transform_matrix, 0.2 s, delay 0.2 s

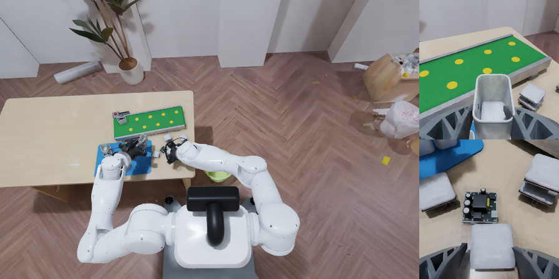R 454 224 20, 37 51 -78, 81 -58 1, 45. L 468 366 132, 82 -30 -50, -34 -94 0, 30. Camera -83 3 1227, 46 1 -89, 0 -100 -1
right matrix: 0.452 0.812 0.370 0.454 0.634 -0.584 0.507 0.224 0.627 0.006 -0.779 0.020; gripper: 0.045
left matrix: 0.469 -0.339 0.816 0.468 -0.165 -0.941 -0.296 0.366 0.868 0.004 -0.497 0.132; gripper: 0.030

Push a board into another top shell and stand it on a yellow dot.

right matrix: 0.451 0.812 0.370 0.454 0.634 -0.584 0.507 0.224 0.628 0.006 -0.778 0.020; gripper: 0.025
left matrix: 0.468 -0.339 0.816 0.468 -0.165 -0.941 -0.296 0.366 0.868 0.004 -0.497 0.132; gripper: 0.023
